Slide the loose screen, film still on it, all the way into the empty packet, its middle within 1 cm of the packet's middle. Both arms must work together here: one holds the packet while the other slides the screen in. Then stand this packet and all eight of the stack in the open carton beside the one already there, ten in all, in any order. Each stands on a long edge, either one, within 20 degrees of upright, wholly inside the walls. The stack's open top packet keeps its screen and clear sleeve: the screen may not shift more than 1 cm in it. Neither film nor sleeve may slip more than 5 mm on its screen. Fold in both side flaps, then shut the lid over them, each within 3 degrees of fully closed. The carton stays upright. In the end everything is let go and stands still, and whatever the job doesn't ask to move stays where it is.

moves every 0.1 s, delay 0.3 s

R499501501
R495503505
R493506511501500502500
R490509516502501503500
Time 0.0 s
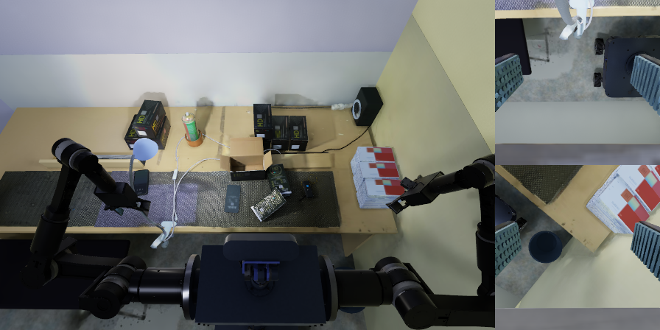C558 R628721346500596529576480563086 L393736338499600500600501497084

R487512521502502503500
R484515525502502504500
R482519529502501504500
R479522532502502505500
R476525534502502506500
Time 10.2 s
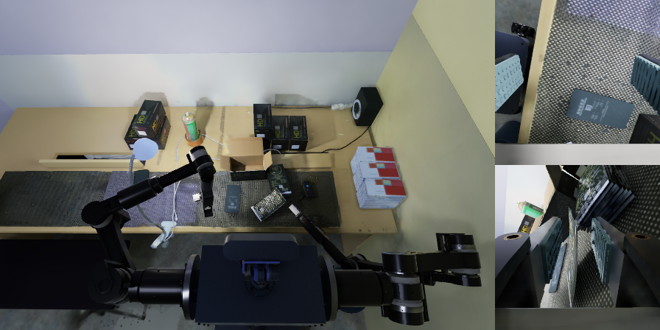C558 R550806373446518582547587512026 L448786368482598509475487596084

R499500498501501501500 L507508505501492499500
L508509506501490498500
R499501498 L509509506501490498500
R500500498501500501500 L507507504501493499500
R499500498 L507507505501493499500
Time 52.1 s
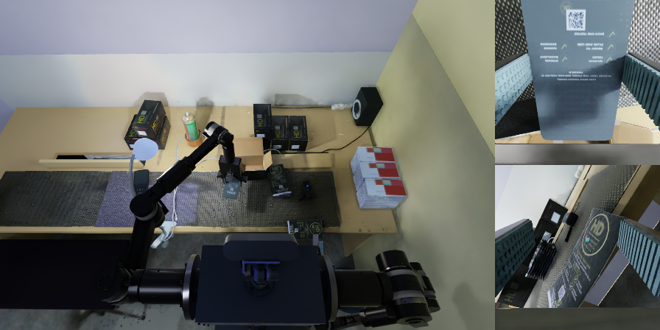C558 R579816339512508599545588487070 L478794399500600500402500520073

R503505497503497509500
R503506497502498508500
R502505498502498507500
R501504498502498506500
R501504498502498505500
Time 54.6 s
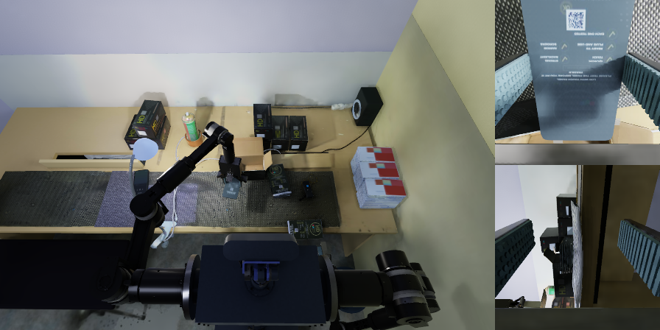C558 R583826334498500600501600500070 L478794399500600500402500520073

R500500505500500500460
R500500509500500500460
R499500508501500500467
R499500507500500500487
R499500507500500500505
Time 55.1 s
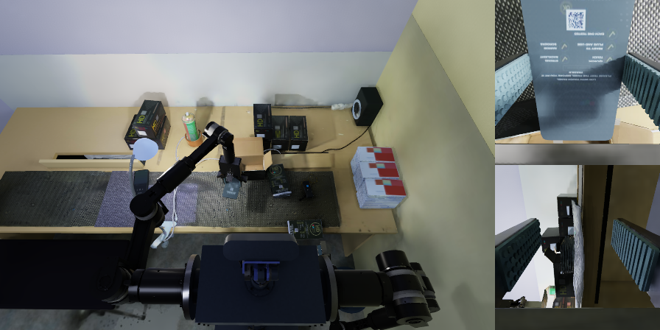C558 R583826335498500600501600500050 L478794399500600500402500520073

R500499507500499500505
R500500505
R500500505
R500500505
R500500505
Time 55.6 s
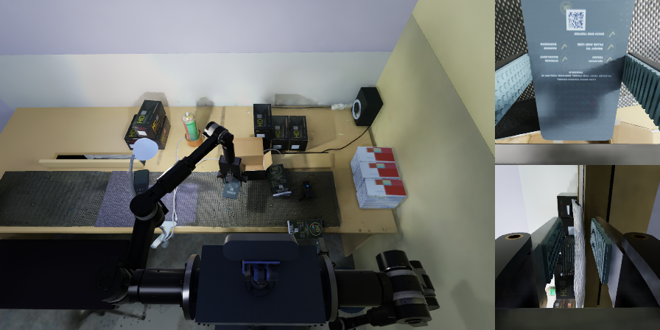C558 R583826339497500600501600500025 L478794399500600500402500520073

R500500505
R500500504
R500500503
R500500503
R499500503
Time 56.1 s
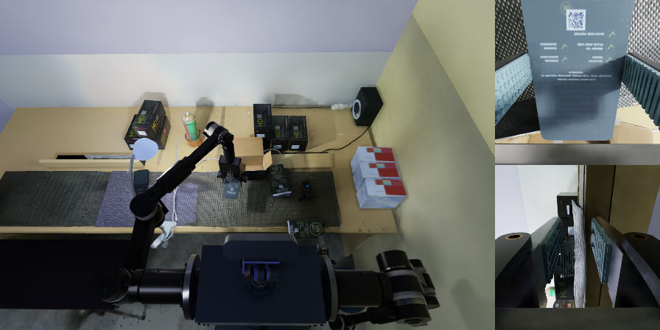C558 R583826341497500600501600500025 L478794399500600500402500520073

R499500503
R500500503
R500500503
R500500502
R500500502
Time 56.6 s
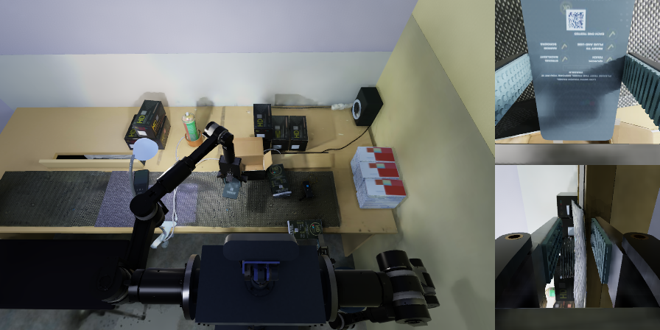C558 R582826343497500600500600500025 L478794399500600500402500520073

R500500502
R500500502
R500500503
R500500503
R500500502
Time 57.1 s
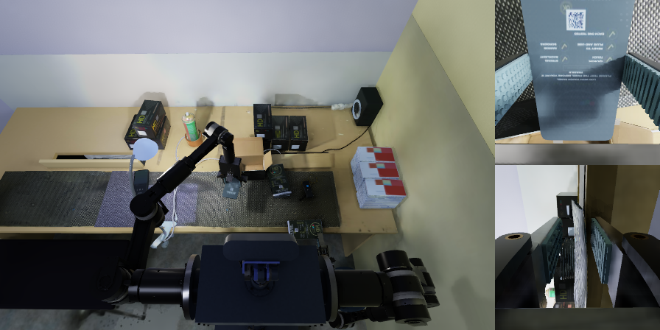C558 R582826344497500600500600500025 L478794399500600500402500520073

R500500502
R500500503
hold
hold
hold
